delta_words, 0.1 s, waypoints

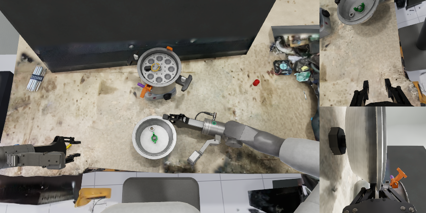R 16 783 244, -97 0 26, 0 -100 1, 5. L -274 744 125, 62 75 23, -2 31 -95, 33. Camera 849, 0 94 34, 100 0 0

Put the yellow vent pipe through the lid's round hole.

R right 1 near 1 tipaway 0 close 5 L left 22 down 6 near 5 tipnear 2 ccw 7 tipright 3 close 1
